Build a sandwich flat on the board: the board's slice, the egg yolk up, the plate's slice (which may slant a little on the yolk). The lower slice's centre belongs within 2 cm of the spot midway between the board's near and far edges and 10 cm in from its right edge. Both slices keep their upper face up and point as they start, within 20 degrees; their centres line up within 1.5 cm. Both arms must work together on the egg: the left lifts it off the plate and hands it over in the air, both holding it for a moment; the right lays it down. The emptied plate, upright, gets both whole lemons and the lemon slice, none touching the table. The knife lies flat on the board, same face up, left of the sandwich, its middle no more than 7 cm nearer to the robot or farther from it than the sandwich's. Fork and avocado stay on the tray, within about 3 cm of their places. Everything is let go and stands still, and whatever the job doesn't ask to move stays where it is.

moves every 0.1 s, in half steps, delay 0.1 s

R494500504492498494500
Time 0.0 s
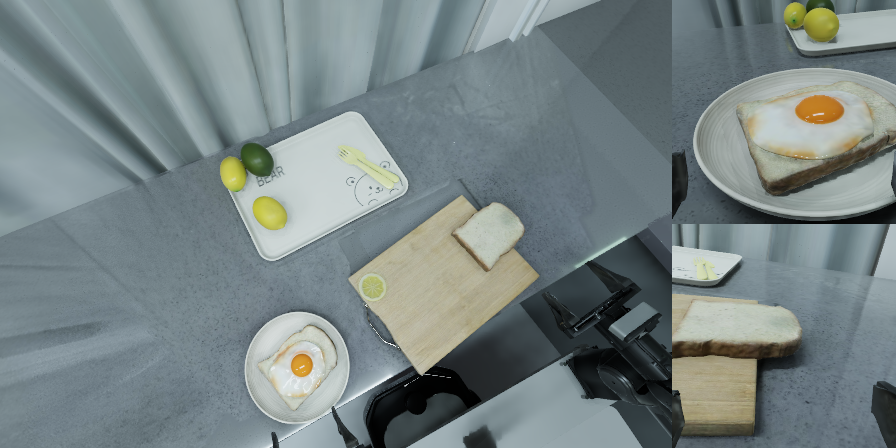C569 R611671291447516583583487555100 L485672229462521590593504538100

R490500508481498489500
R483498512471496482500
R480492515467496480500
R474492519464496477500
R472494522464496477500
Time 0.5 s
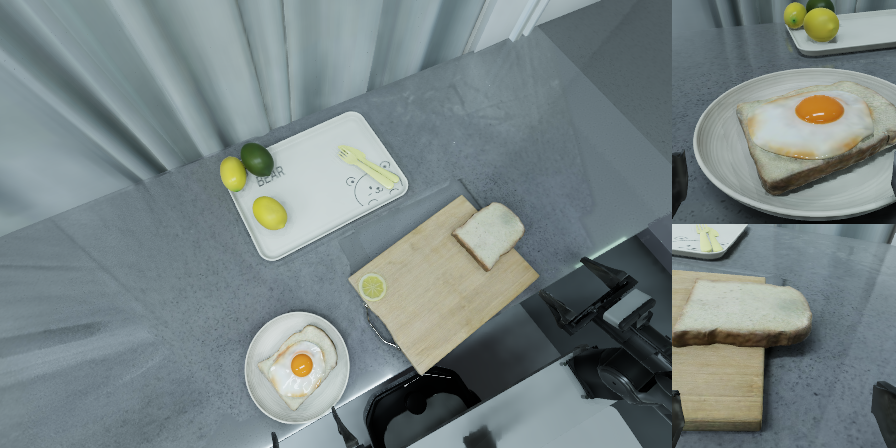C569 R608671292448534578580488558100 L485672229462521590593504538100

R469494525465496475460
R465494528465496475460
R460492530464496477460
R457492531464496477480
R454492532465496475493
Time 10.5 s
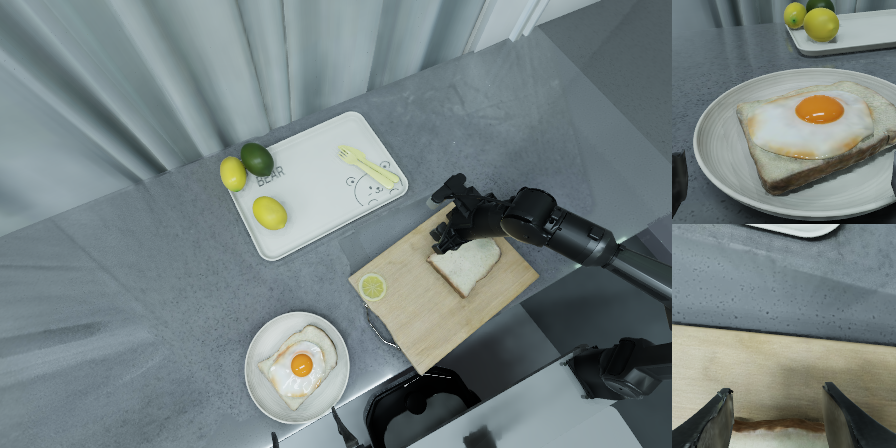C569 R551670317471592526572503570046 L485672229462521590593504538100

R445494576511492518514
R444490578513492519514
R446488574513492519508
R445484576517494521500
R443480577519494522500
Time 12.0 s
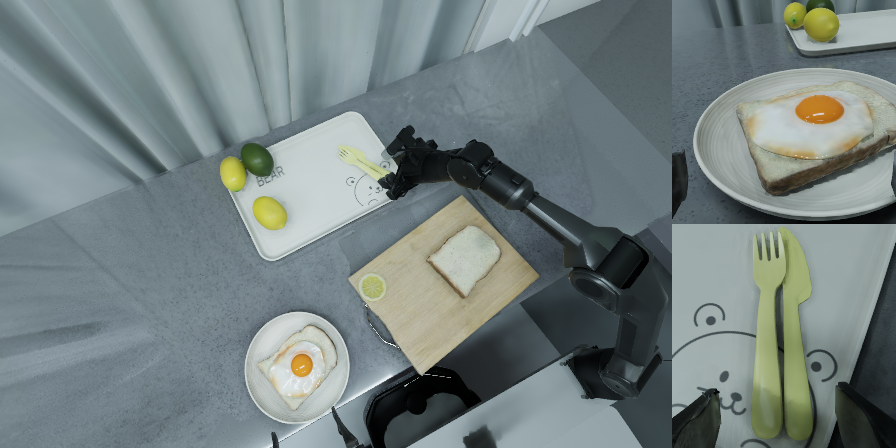C569 R528677351451579536559500581060 L485672229462521590593504538100

R480448528514502517500
R480448528513502519500
R482446529513500519500
R483446527513502519500
R485444522512502517500
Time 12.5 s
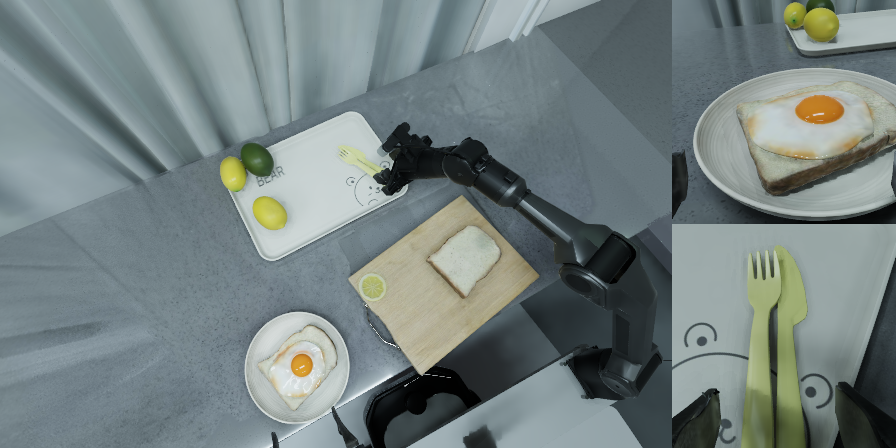C569 R526678354449577538558499581060 L485672229462521590593504538100

R488444516512502517500
R491442514510504516500
R492444512510504516500
R492444512510504518500
R492444512510504518500
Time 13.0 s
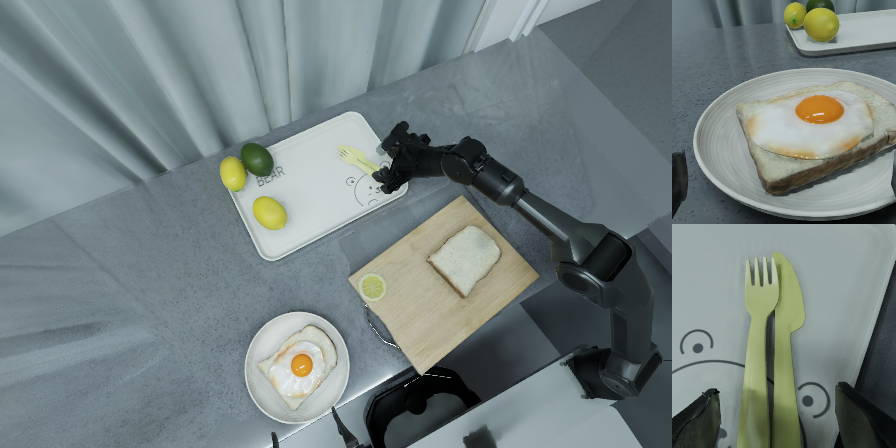C569 R525677356448576539558498582060 L485672229462521590593504538100

R494450508507502514500
R497462505505502509500
R499478502
R497488501
R499492502
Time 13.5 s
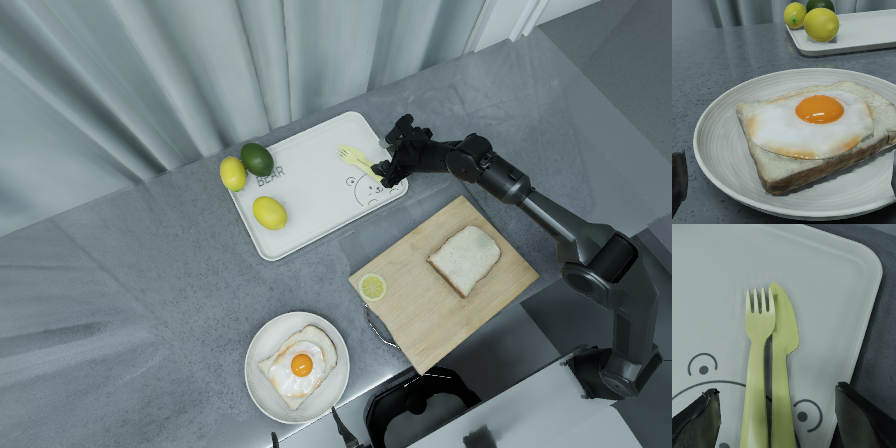C569 R524672357444572541559499581060 L485672229462521590593504538100

R499496502
hold
hold
hold
hold
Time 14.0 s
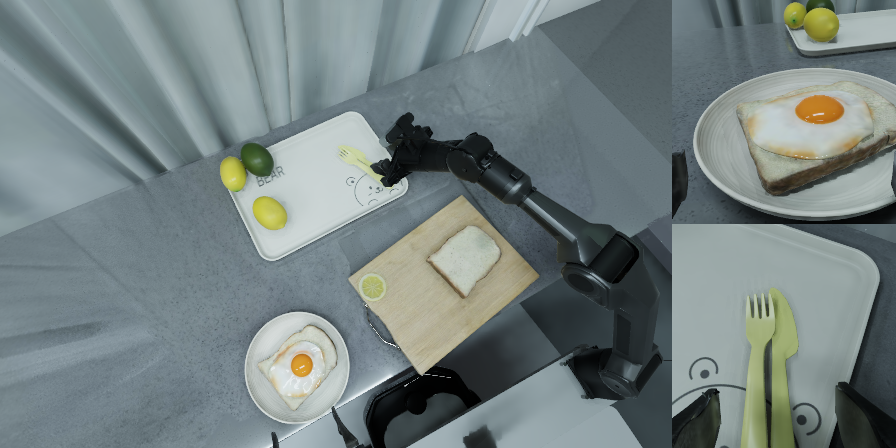C569 R524671357444571542559499581060 L485672229462521590593504538100

hold
R489510510493500501500
R479518517488500503500
R478528519484500501500
R484544510484500497460
R489544504486500496460
R493538501490500498461
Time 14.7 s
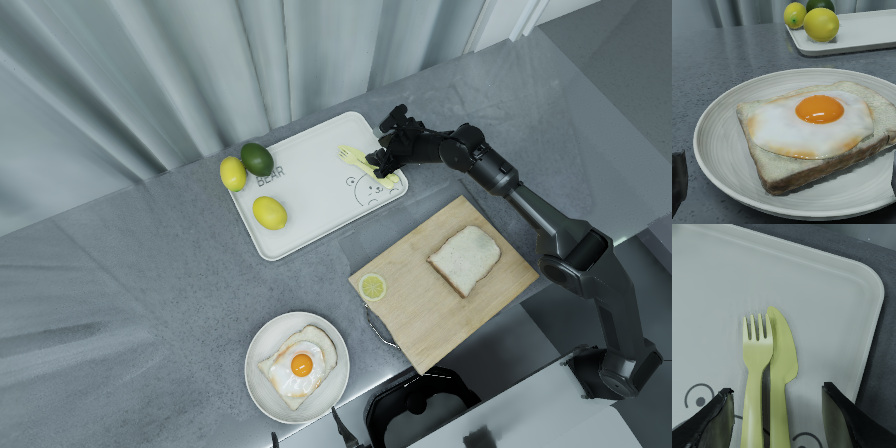C569 R520672361442571539559504580035 L485672229462521590593504538100

R494530499492498498480
R494528499494498499495
R494526499494498499500
R494526499495498497500
R496520498
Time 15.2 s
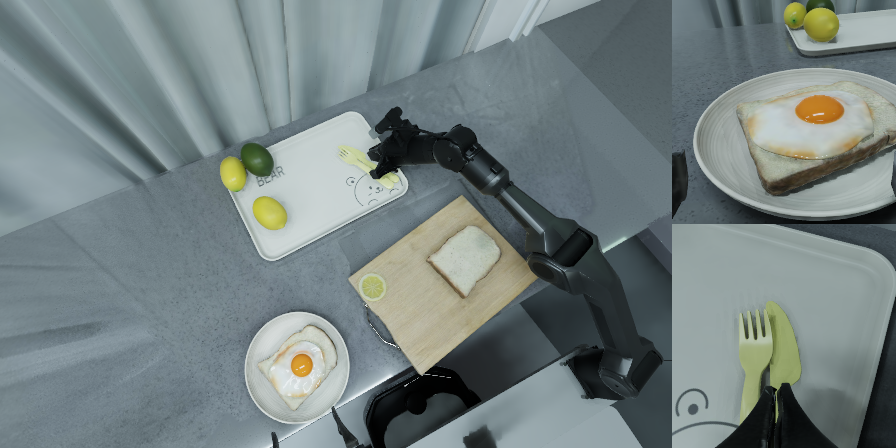C569 R518676362441572537560507580001 L485672229462521590593504538100

R500516496
R501512494
R503510495
R503512495
R503512495
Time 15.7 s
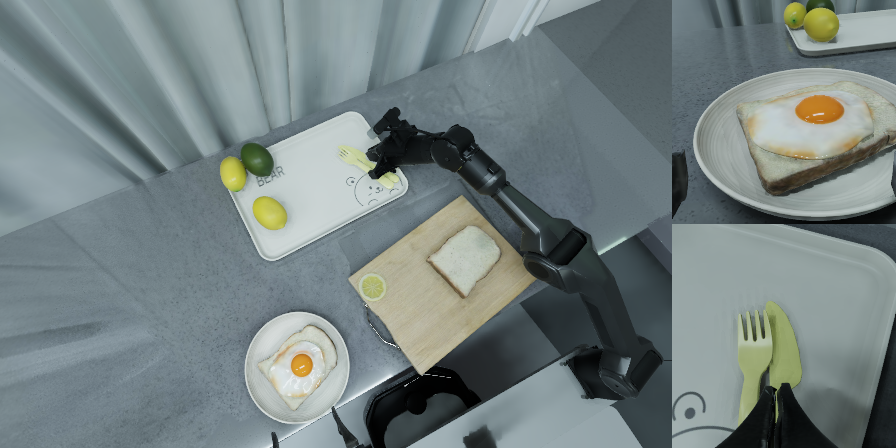C569 R518677363441572537560508580001 L485672229462521590593504538100

R502512496
R502510496
R499506497
hold
hold
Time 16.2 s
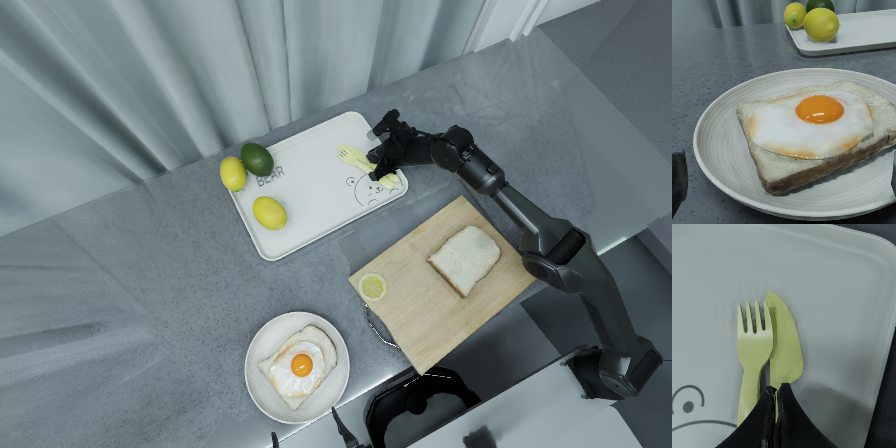C569 R518679362442574535559508580001 L485672229462521590593504538100

hold
hold
hold
hold
hold
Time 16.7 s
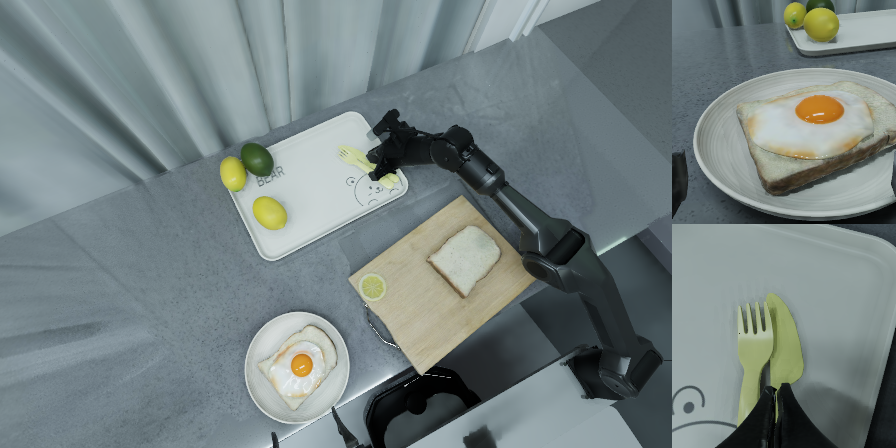C569 R518679362442573536559508580001 L485672229462521590593504538100

R500506500
R500512500
R500518500
R499516502
R499508502
R499502502504500502500
R499498502
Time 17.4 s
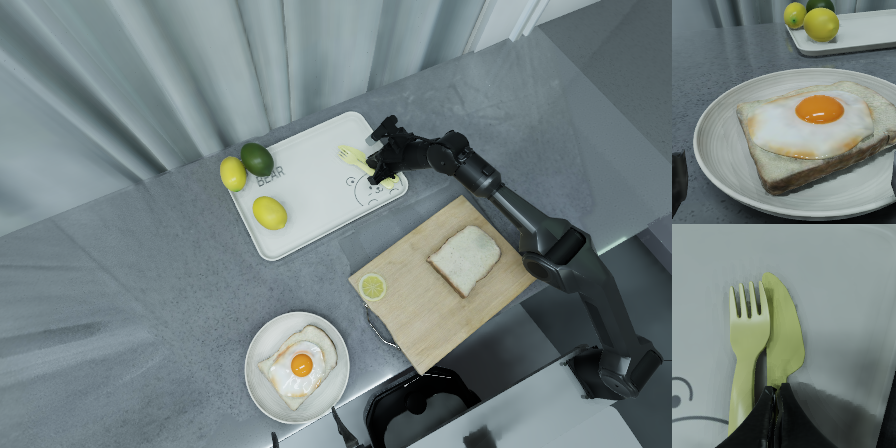C569 R518684362443575534560509580001 L485672229462521590593504538100

R499504502
R500508500
R500514500
R501518498
R501522498
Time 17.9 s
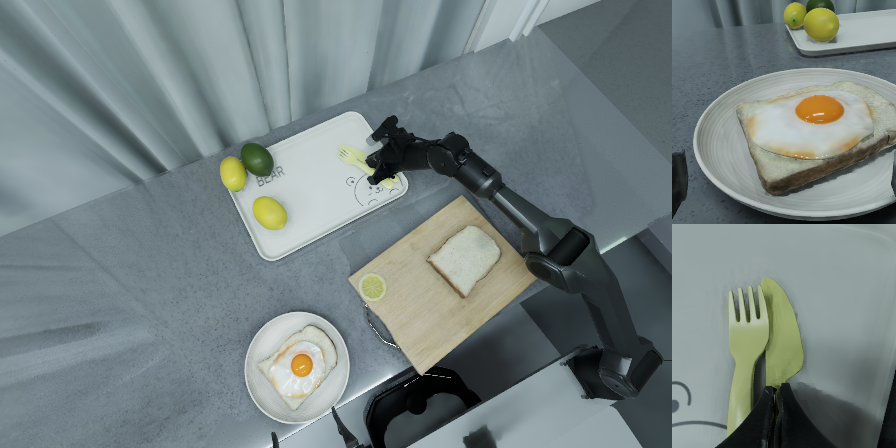C569 R518684362442573535560509579001 L485672229462521590593504538100

R501528498
R503532497
R500500500500500500500
R500500500
hold
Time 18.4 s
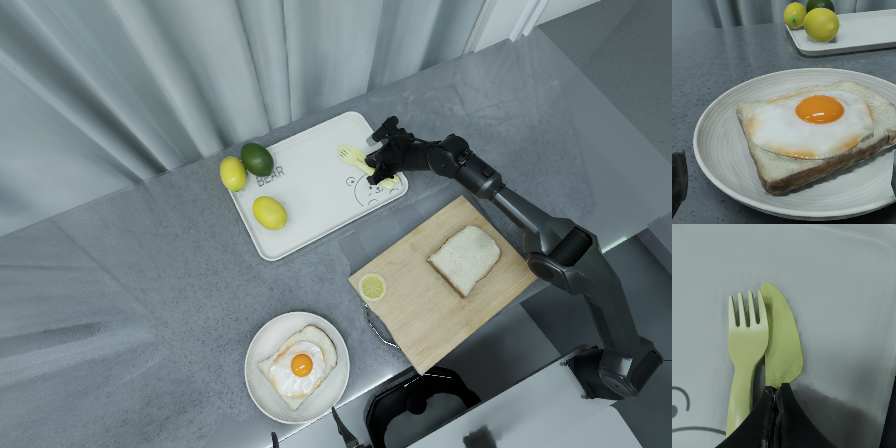C569 R517684363441572537560509580001 L485672229462521590593504538100

R502504501
R502506501
R502506501
R502506501500500500521
R502506501500500500521
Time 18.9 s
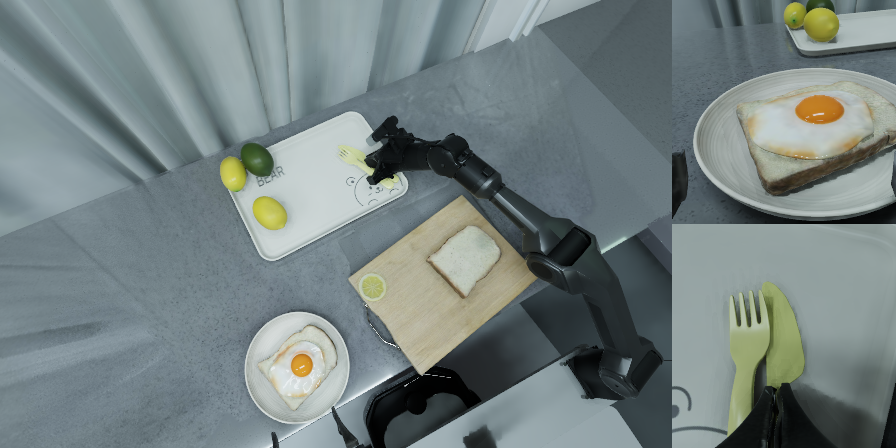C569 R517684363441572536560509579007 L485672229462521590593504538100

R502506501501500498510
hold
hold
hold
R501484503509500495500
R502468505518500489500
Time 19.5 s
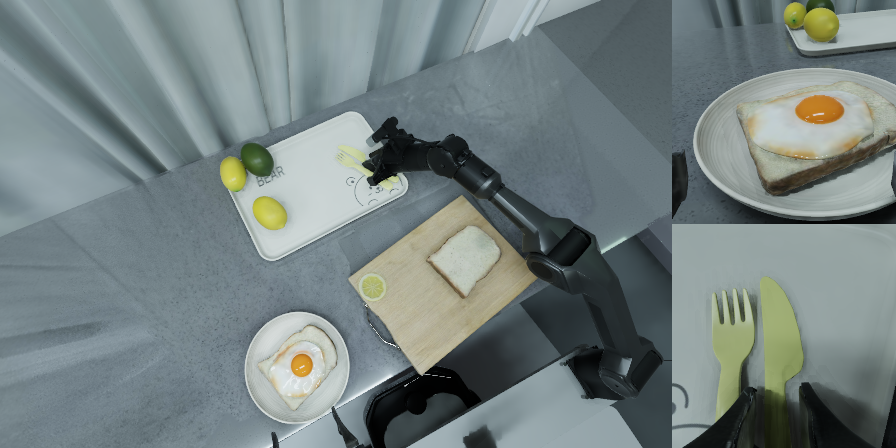C569 R518685362441572536560509579022 L485672229462521590593504538100

R504468506516500490506
R505468509509500495506
R504474506
R505482504
R505492503
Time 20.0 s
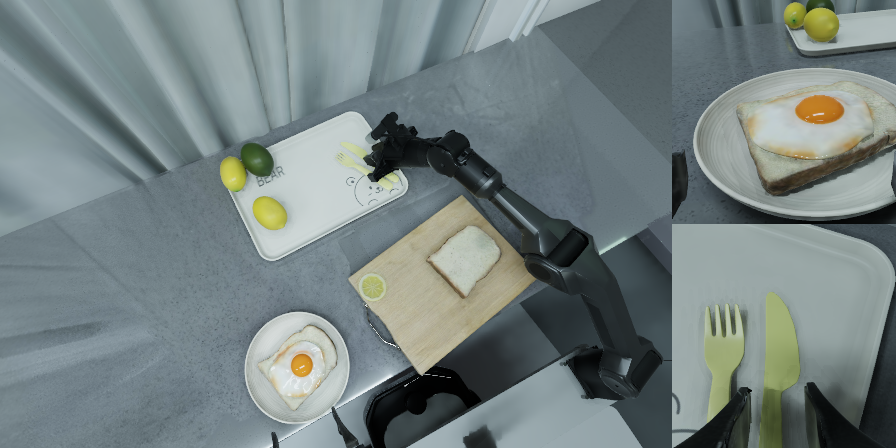C569 R519681365444572541560501580027 L485672229462521590593504538100

R505496503
R502496501
R502496501
R500496500
R500494500
R500494500
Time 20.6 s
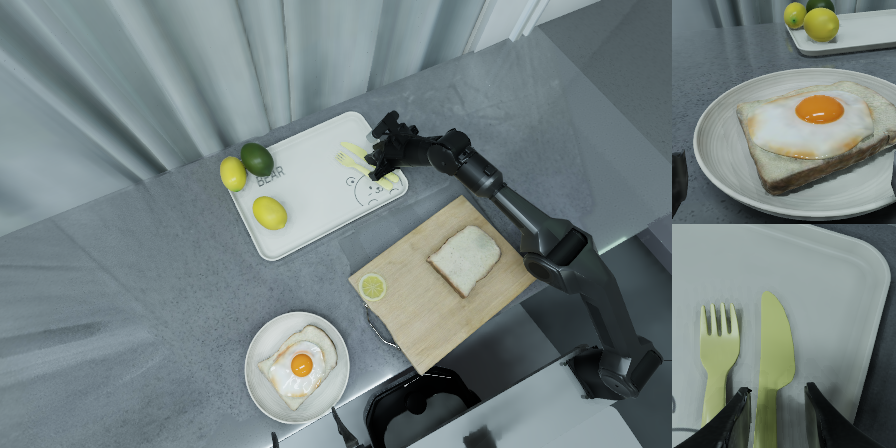C569 R519681365445572541560501580027 L485672229462521590593504538100

R500496500
hold
hold
hold
hold
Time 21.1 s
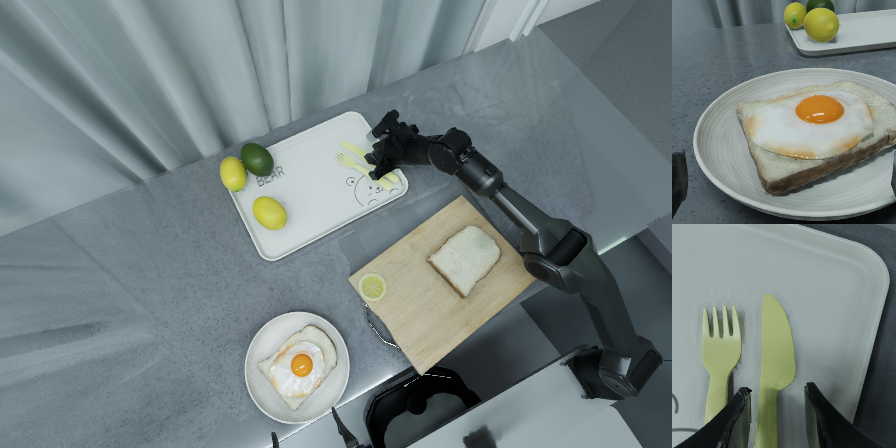C569 R519680365445572541560501580027 L485672229462521590593504538100

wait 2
R501504498500504500500
R502510496501506498500
R501514494499508497500
R497510492500508500500
R496504489502508501500
R494500489502506501500
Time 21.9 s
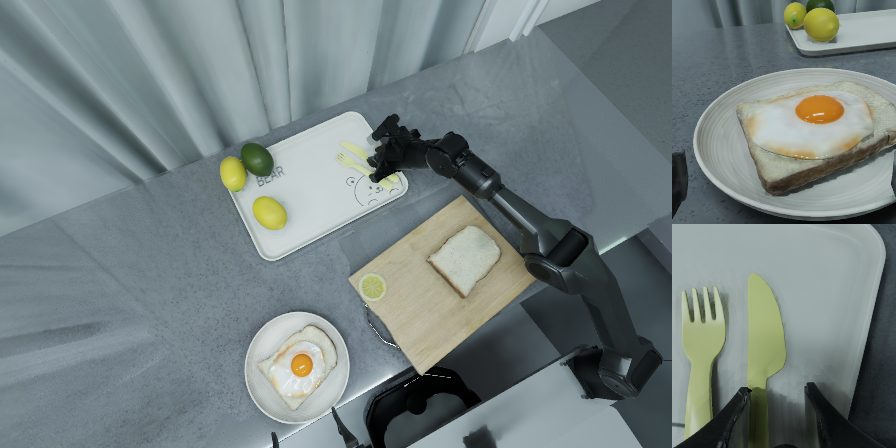C569 R521684365448574542564500577027 L485672229462521590593504538100

R493506490
R494512493
R496514494
R496520494
R497524492
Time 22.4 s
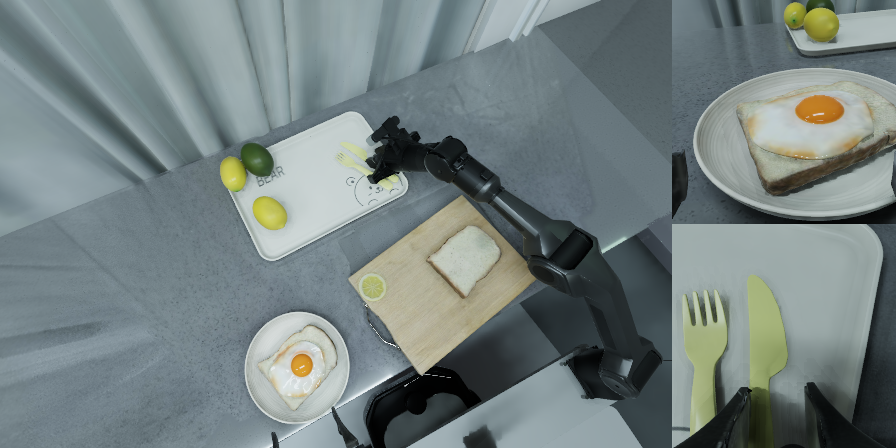C569 R520684365449573544566500575027 L485672229462521590593504538100

R497530492
R500500500500500500500
hold
R499504497
R497504497
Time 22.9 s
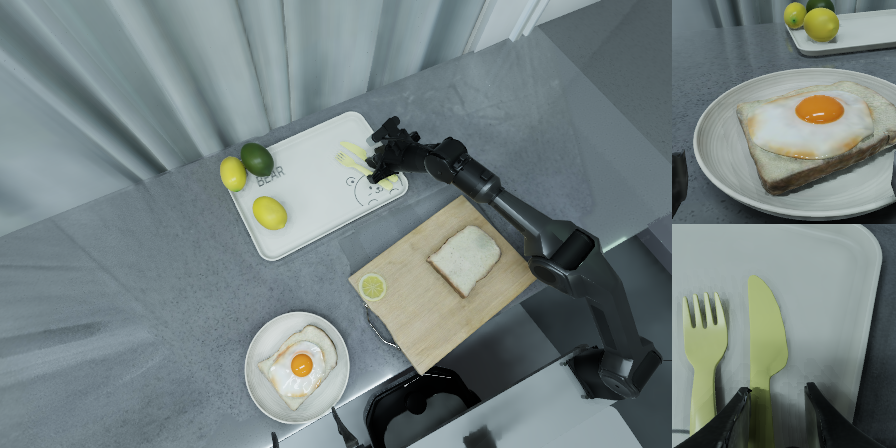C569 R520684365448573545566500575027 L485672229462521590593504538100

R497504497
R497508497
R497508497500500500494
R497506497500500500494
R497506497500500500489
R497506497500500500489
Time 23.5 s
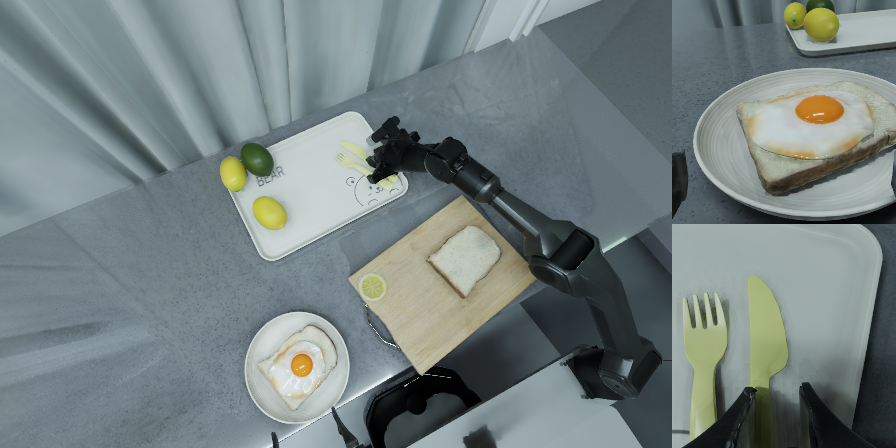C569 R520684365448572545566500575020 L485672229462521590593504538100

R497506497500500500491
R499506497500500500493
R501506498500500500495
R503506499
R503506499
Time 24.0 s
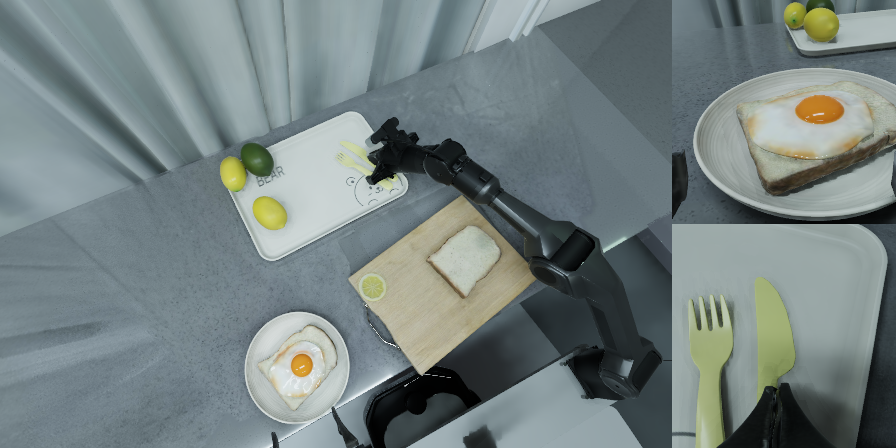C569 R519684365447572546566500575000 L485672229462521590593504538100

R503506499
R503504499
R502492501
R502478501
R518458484
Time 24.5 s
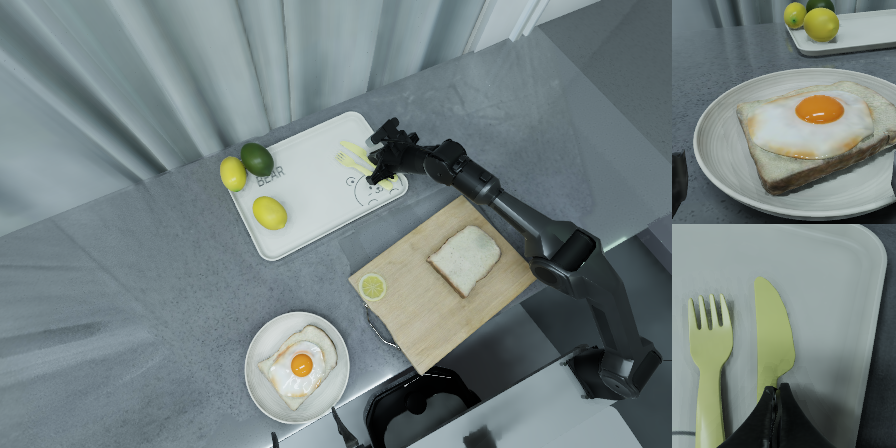C569 R519684364448572545566500575000 L485672229462521590593504538100

R533440471
R525444479
R511448496506500505500
R499462506506500505500
R498476508505500504500
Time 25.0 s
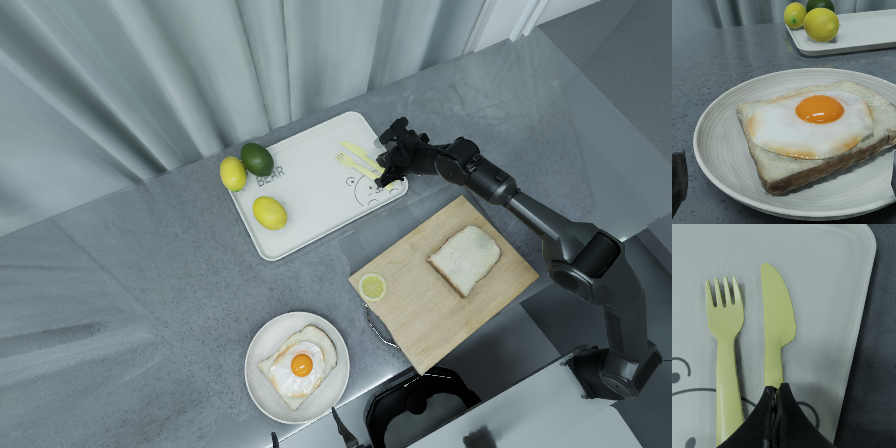C569 R524679360449574544566501575000 L485672229462521590593504538100

R498478508505500504500
R497478507505500504500
R497478505
R497484503
R499490502
R499492502
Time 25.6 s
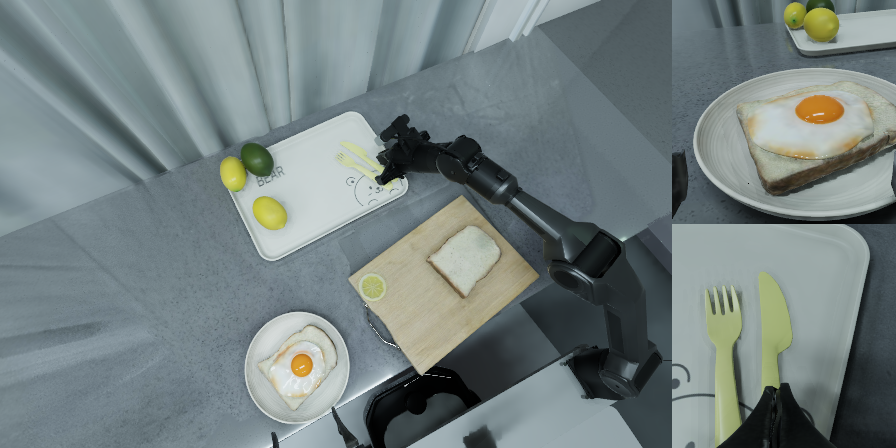C569 R524677361449573544566500575000 L485672229462521590593504538100

R499492502
R499496502
hold
hold
hold
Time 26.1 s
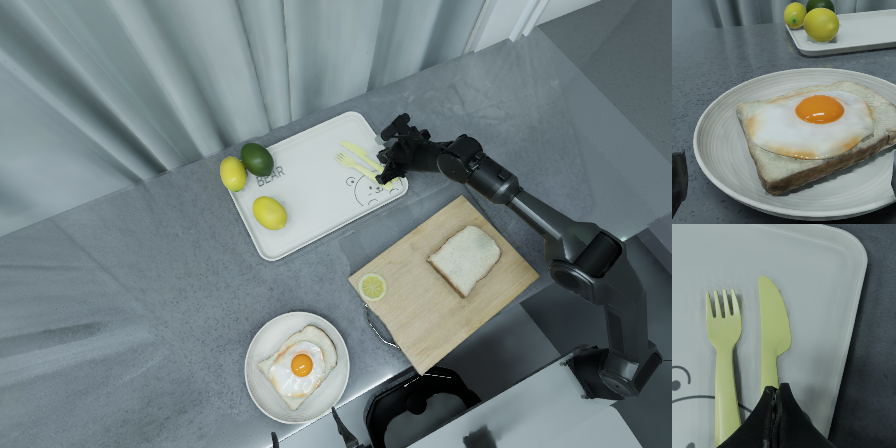C569 R524677361448573545566500575000 L485672229462521590593504538100

hold
R491506505
R485510509
R483516508
R488528501495500496500
R489534499494500493527
R487530499494500493527
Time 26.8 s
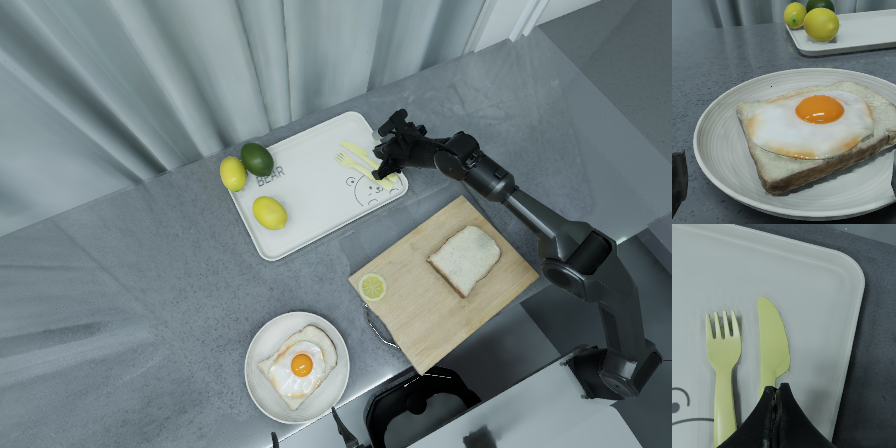C569 R521675363447571547566500576006 L485672229462521590593504538100

R487528500494500495515
R487528500494500495500
R488526497495500496500
R493524492495500496500
R495520491495500496500
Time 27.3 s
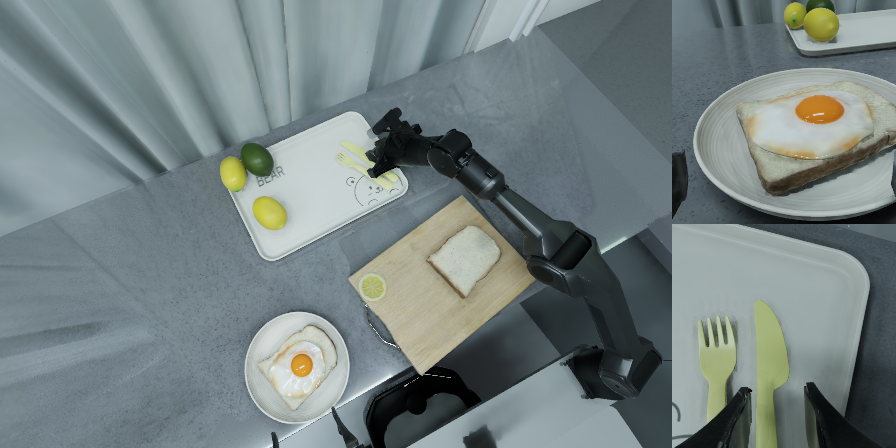C569 R520677365447571546566500575027 L485672229462521590593504538100

R497516492
R497516492
R499518493
R498516495
R500510496
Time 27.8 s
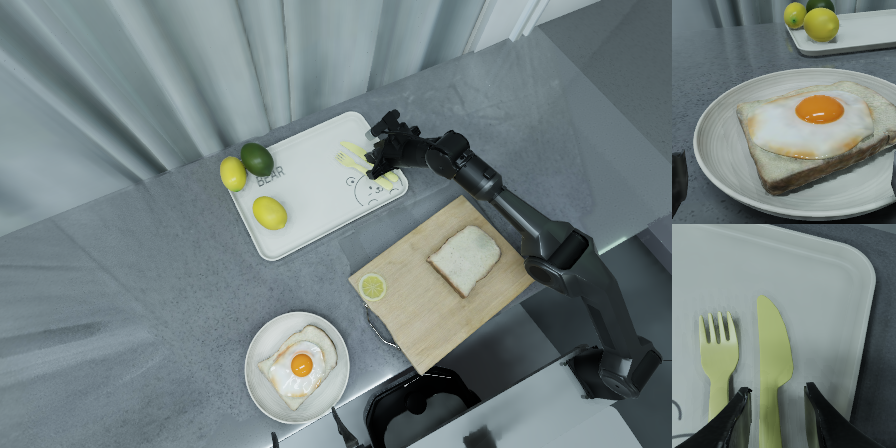C569 R519679365448573545566500575027 L485672229462521590593504538100

R501504498
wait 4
R500506500
R500512500
R498516499
R497514501
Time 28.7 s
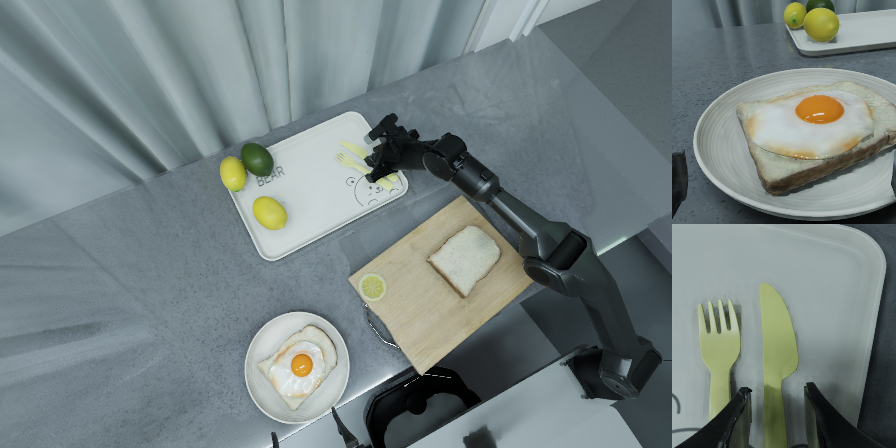C569 R519682364449574544566500575027 L485672229462521590593504538100

R497510501
R497508501
hold
R497502501
R497506501
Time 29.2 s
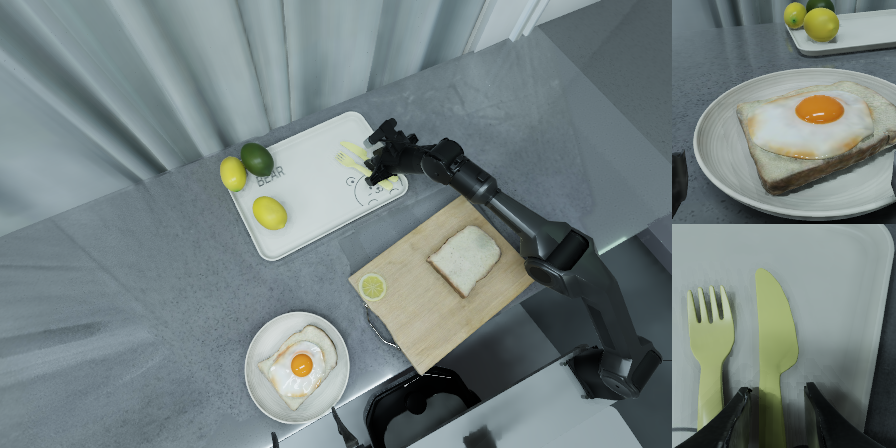C569 R519685364449574544566500575027 L485672229462521590593504538100

R498512499
R498516499
R501522498
R501526498
R500500500500500500500
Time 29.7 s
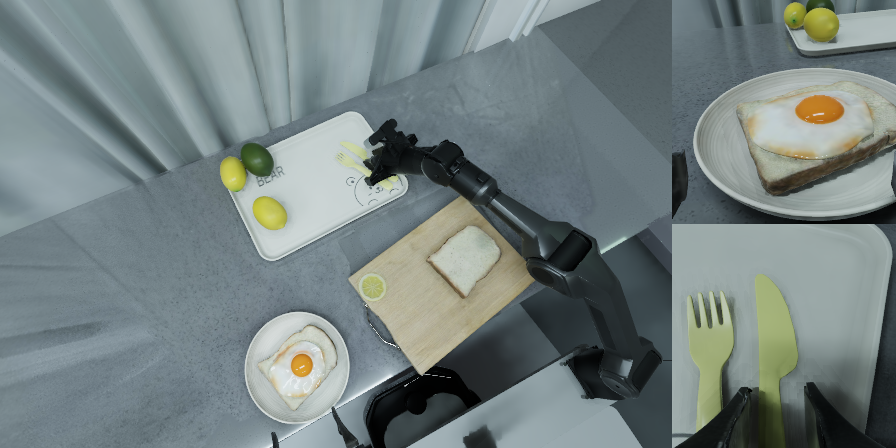C569 R519685364448572546566500575027 L485672229462521590593504538100

hold
hold
hold
R499504502
R499504502
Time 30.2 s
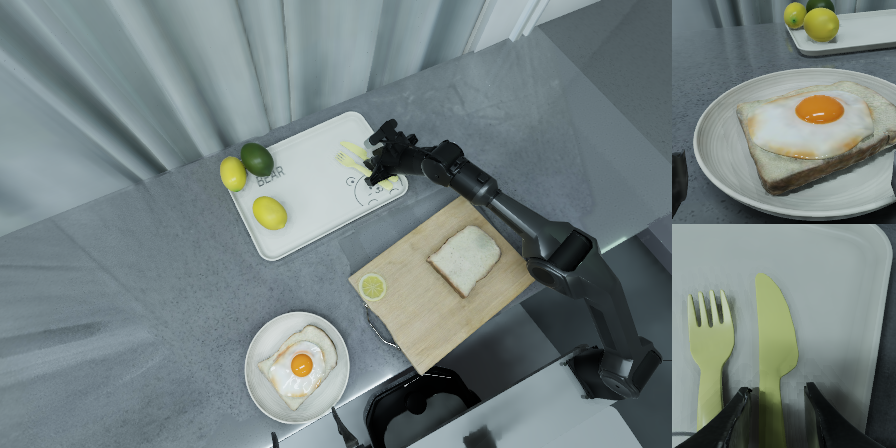C569 R519685364448572546566500575027 L485672229462521590593504538100

R500504500500500500494
R500504500500500500494
R500504500500500500489
R500504500500500500489
R500504500500500500491
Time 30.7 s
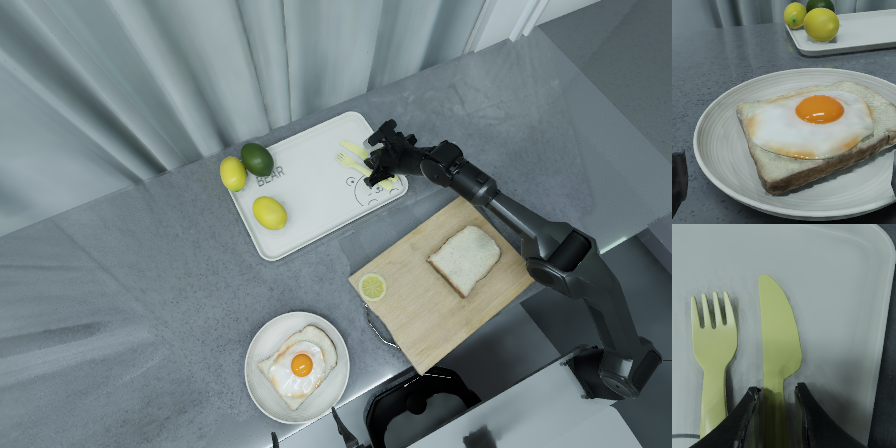C569 R518685364448572546566500575017 L485672229462521590593504538100

R502504501500500500493
R502504501500500500495
R502504501500500500495
R502490501500500500504
R502476501
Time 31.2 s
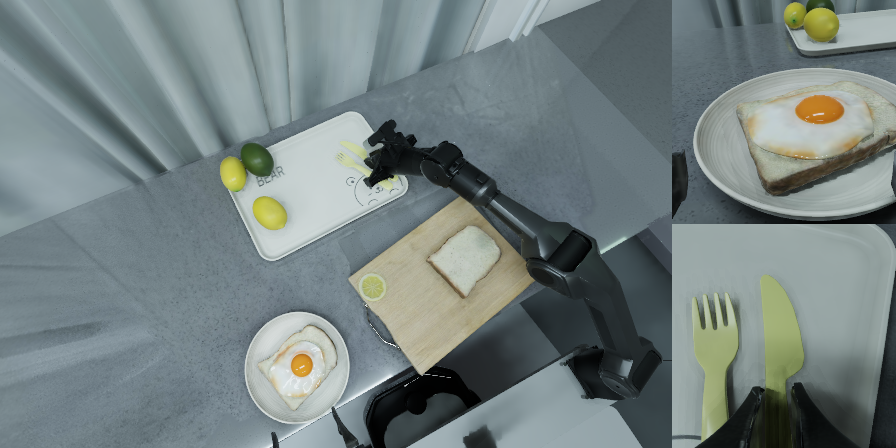C569 R518685364448572546566500575014 L485672229462521590593504538100

R518458484
R533438471
R527444475
R512450492505500504500
R503466503505500504500
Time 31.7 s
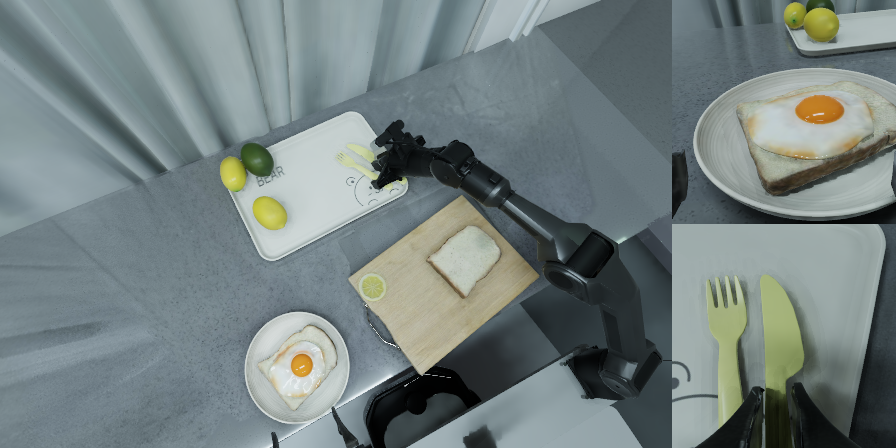C569 R522681360449574544566500575014 L485672229462521590593504538100

R500482504
R500482504
R500482504
R500484504
R501486503
R502490501
R500490500
